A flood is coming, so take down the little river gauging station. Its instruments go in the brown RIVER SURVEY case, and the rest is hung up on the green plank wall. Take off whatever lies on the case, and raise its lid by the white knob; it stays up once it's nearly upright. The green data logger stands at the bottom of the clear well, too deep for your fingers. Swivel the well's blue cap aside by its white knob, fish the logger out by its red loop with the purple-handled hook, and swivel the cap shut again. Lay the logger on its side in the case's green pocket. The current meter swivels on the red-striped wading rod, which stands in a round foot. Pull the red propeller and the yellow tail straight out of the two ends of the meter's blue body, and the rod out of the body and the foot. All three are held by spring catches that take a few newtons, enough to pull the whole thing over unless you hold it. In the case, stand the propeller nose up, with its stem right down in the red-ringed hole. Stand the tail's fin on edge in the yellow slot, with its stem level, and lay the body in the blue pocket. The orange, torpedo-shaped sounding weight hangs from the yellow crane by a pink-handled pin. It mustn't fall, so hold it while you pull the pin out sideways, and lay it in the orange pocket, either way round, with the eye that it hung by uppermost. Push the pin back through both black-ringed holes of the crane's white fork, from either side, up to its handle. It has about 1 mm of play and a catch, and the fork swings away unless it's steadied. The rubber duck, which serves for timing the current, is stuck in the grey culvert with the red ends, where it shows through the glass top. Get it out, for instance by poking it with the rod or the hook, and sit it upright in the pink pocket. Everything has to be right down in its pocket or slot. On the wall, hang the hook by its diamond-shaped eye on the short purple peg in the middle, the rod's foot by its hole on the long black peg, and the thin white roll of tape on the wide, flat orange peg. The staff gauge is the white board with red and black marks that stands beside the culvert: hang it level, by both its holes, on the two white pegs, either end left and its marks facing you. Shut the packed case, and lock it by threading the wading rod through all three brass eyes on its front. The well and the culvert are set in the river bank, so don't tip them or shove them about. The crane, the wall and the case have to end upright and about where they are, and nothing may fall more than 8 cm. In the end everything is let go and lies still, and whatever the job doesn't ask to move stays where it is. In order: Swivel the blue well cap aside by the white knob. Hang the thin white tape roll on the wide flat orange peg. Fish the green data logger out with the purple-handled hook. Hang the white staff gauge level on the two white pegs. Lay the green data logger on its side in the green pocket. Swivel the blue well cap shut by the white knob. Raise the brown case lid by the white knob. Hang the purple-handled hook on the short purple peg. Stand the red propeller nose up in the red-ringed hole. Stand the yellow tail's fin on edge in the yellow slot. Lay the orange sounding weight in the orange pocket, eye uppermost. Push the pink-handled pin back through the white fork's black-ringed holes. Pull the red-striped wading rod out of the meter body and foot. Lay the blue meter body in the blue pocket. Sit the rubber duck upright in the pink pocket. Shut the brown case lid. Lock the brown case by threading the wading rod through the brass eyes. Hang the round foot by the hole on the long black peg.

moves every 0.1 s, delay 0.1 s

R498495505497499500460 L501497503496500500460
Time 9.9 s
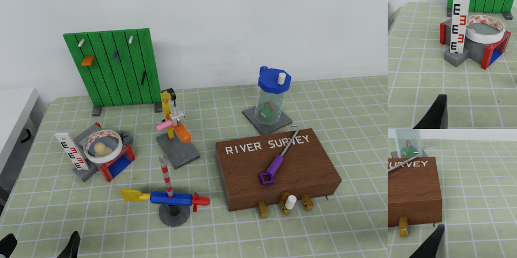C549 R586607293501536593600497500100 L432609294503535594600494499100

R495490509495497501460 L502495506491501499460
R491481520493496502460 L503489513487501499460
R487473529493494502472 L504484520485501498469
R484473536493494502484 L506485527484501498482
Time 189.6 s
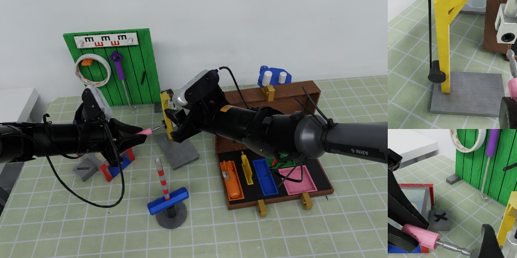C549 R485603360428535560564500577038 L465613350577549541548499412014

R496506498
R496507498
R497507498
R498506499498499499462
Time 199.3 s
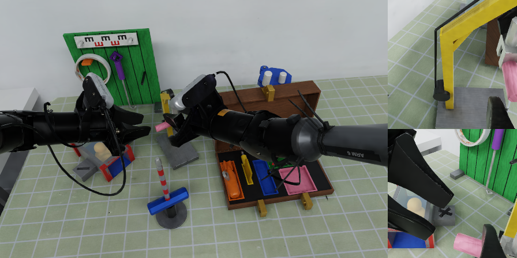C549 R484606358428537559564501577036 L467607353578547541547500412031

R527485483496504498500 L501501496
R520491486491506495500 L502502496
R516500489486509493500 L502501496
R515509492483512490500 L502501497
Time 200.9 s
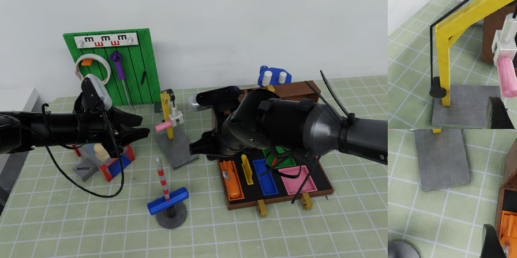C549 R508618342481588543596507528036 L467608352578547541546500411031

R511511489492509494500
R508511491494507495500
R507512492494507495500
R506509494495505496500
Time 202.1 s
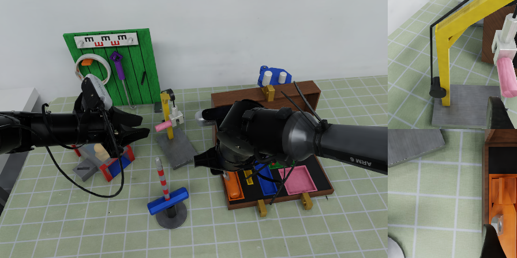C549 R512627337494594533599502513036 L467608352578547541546500411031

R502501499
R502501499
R502501500
hold
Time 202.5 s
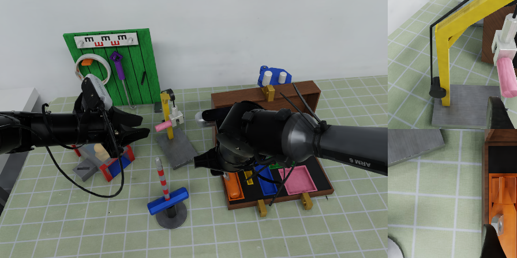C549 R512627337494594533599502513036 L467608352578547541546500411031

hold
hold
hold
R501504500
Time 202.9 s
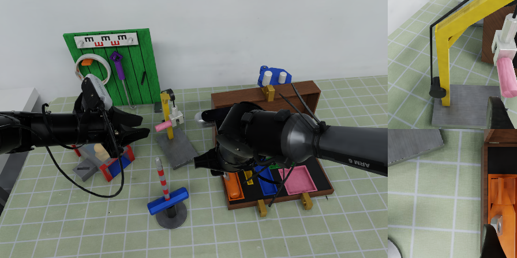C549 R513628337495594533599501513036 L467608352578547541546500411031

R501507500
R501511500
R501513501
R499514502
R499514502
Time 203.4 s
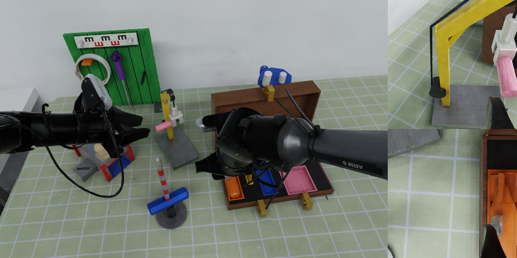C549 R513631336496595532599499513036 L467608352578547541546500411031

R500511502
R501507503
R502503503
R503500503
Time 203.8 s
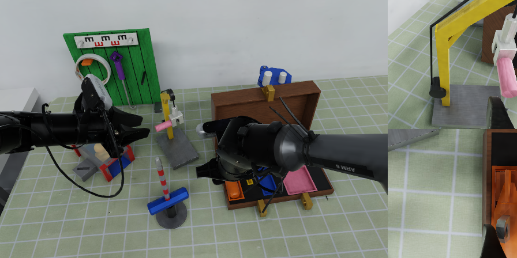C549 R514635336496595532599499514036 L467608352578547541546500411031

R504499503
R505498504
R505497504
R504496505
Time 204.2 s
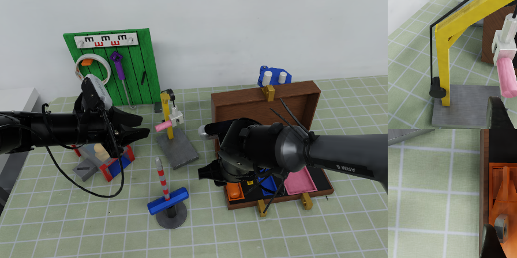C549 R515636336497595532599499513036 L467608352578547541546500411031

R502495504501500502490
R501494504501500502490
R500493504501500502494
R500493504
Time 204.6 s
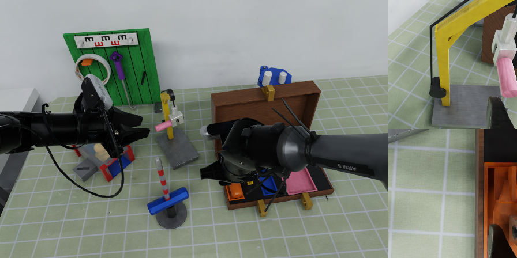C549 R516637336497595531599499513026 L467608352578547541546500411031

R499493503
R499495503
R499497501501500502492
R499499501500500501492
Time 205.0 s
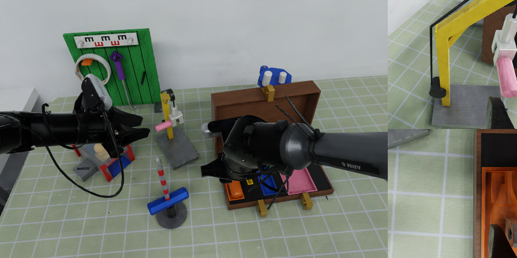C549 R516635337496595532599500513024 L467608352578547541546500411031

hold
hold
hold
hold
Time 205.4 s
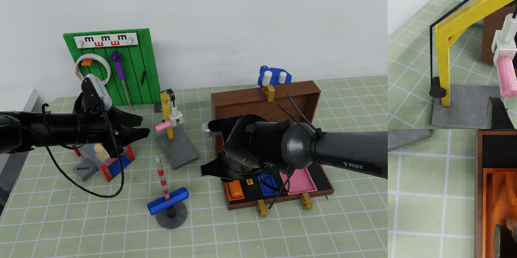C549 R516635337495594532599501513019 L467608352578547541546500411031

R500500500500500500492
R500500500500500500492
hold
hold
hold
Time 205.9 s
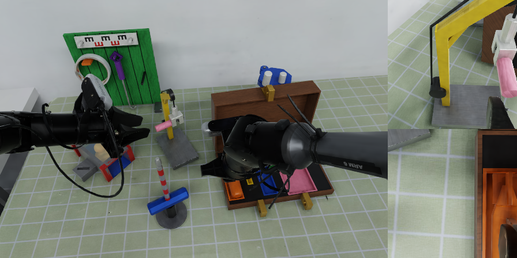C549 R516635337495594532599501513011 L467608352578547541546500411031

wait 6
R500500500500500500513
R500500500500500500513
R500500500500500500507
hold
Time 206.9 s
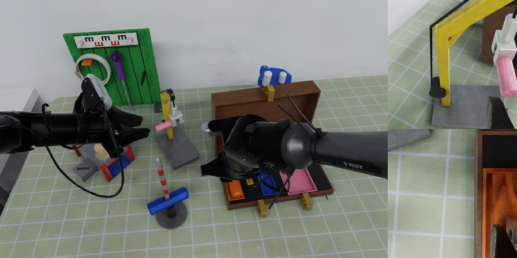C549 R516635337495594532599501513023 L467608352578547541546500411031

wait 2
R499494500
R499488500
R499480499
R498473499
R499474499
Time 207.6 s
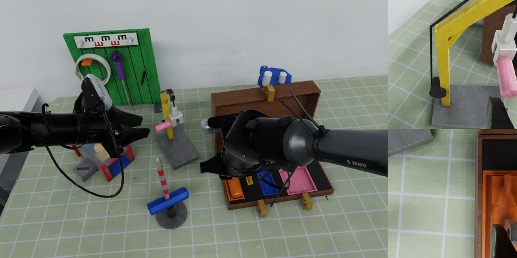C549 R515632337494594532599501513023 L467608352578547541546500411031

R499476499
R499485499
R499491499
R499496499
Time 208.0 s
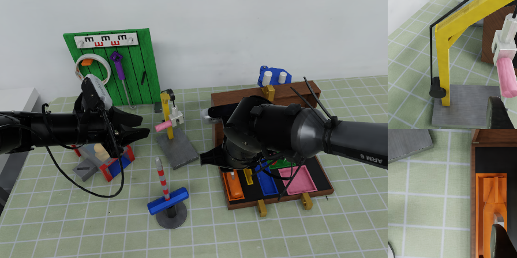C549 R516626337495595532599501513023 L467608352578547541546500411031

R499497499
R499497500
R499497500
R499497500
R499497500
hold
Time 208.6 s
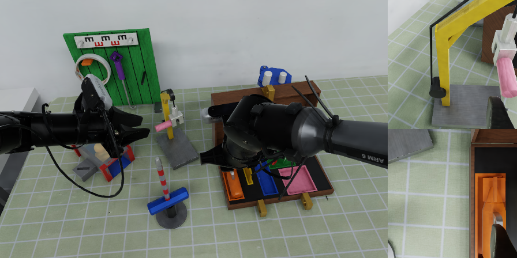C549 R516625337495595532599501513023 L467608352578547541546500411031

hold
hold
hold
R498500500502495500523 L504495493499496503500
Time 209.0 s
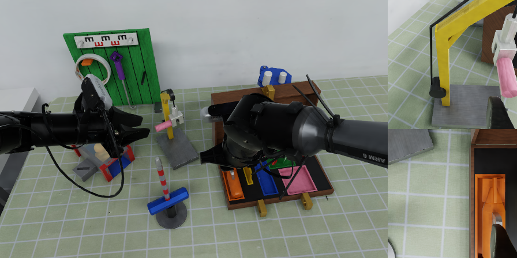C549 R516625337495594532599501513023 L467608352578547541546500411031

R498500499504491500523 L508490486498492505500
R496501499507485500511 L508485478498486507500
R495502498510480500500 L506483473498482508500
R495502498511478500500 L501484471499478508500
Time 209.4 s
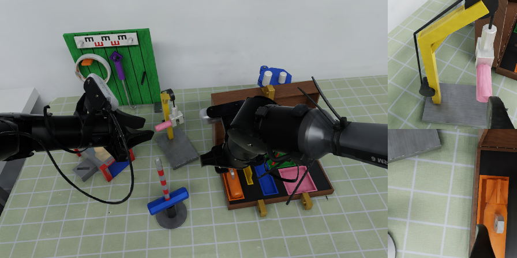C549 R515624337490593536597501525046 L471602344571553547555502416031

R494502498511477500500 L498485471500476507500
R495502499511477500500 L493488472501475505500
R496502499512477500500 L490490473503475504500
R496502499512477500500 L487493475504475502500
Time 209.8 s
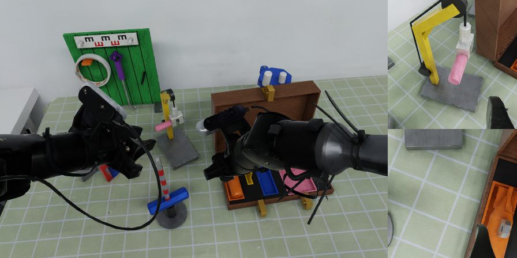C549 R513624336481589542589497545046 L471597334556555561571506430031

R496502499512477500500 L485495476505475500500
R497502499512477500500 L485496477506477498500
R497502499512477500500 L486497477506479496500
R497501499512477500500 L490498477507482494500
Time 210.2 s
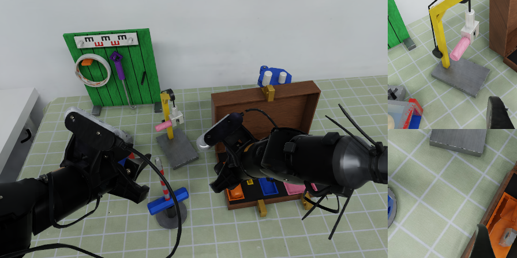C549 R512624335469582547573489567046 L469595322540551576586509450031

R496501498512477500500 L495498478508485492500
R496501497512477500500 L504497480509489491500
R495501496511477501500 L510496483509491491500
R495501495511477501500 L514494486508493491500
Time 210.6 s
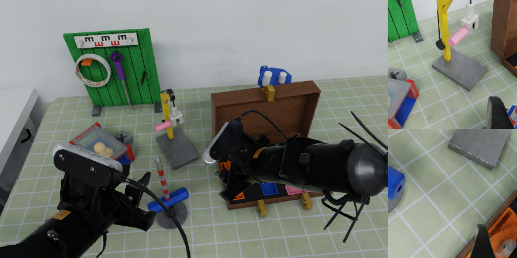C549 R510624335458577548558481580046 L471596314536544582591504458031

R494502494511477501500 L514492489508495492500
R494502493511477501500 L508494496506496496500
R493501492511477501500 L501497500504496499500
R492502490511477501500 L497499503502497501500
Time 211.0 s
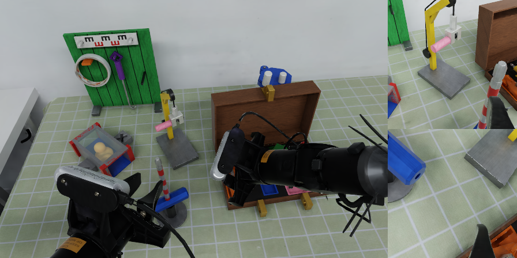C549 R508623334444569546535469589046 L476595309537535586592498461031

R492504489511477501500 L497499504502497501500
R491506487510477501500 L497500504502497501500
R492507486510478502500 L496499504502497501500
R491506485510478502500 L497499503
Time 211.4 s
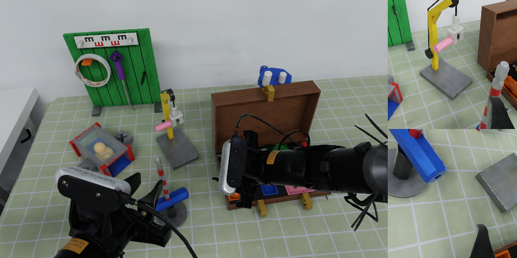C549 R505622332433563540513457589046 L476595310535535587593499463031

R491505485510477502500 L499499501
R491505485510478502500
R491506483510477501500
R490505483510478502500
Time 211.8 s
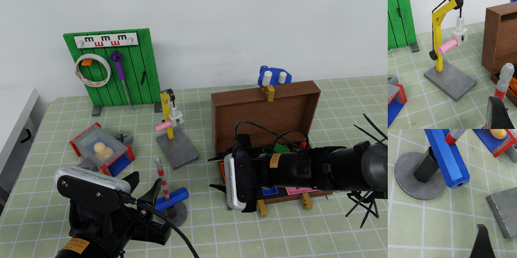C549 R503622329425558532495447585046 L475594310534534588593500464031

R491504484510479502500
R493503488507485502500
R494503490506487502500
R495503490505488502500
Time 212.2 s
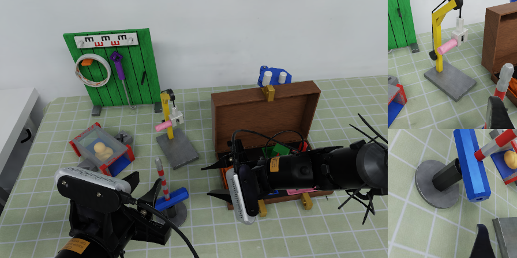C549 R500622325418554521478437575046 L475594310534534588593500464031

R495504490506487502500
R497503491503490502500
R497503491503490502500
R497503490504489502500
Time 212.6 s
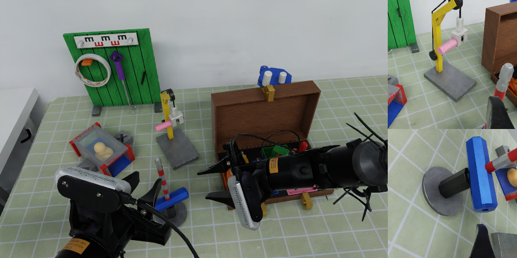C549 R498622323416551515471432567046 L475594310534534588593500464031

R497504492503490502500
R498504494501494502500
R500504496499497502500
R500503497
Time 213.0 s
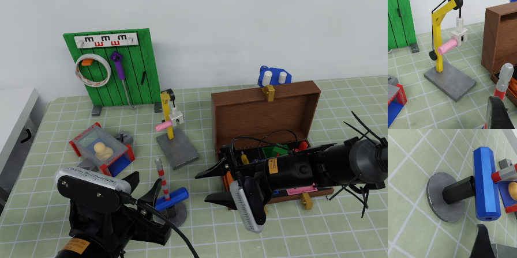C549 R498622321414550511467429562046 L475594310534534588593500464031

R501503497
R501504497
R501503498
R500503498
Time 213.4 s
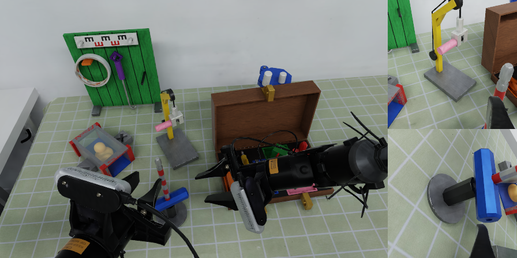C549 R498622321413549510467429562046 L475594310534534588593500464031

R500502498
R500501498
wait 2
R493504498 L502501508
R485508498499499501500 L504502516501499499500
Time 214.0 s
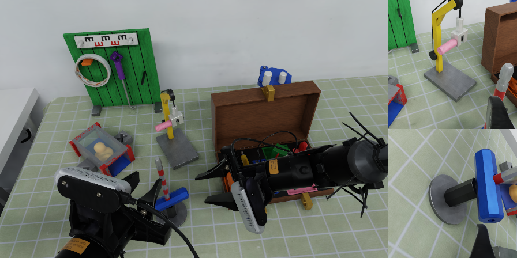C549 R498623321413549510467429562046 L475594310534534588593500464031

R478513498498499501500 L507504522
R472513500 L510504523
R472511502 L511503521
R475509504 L510501518
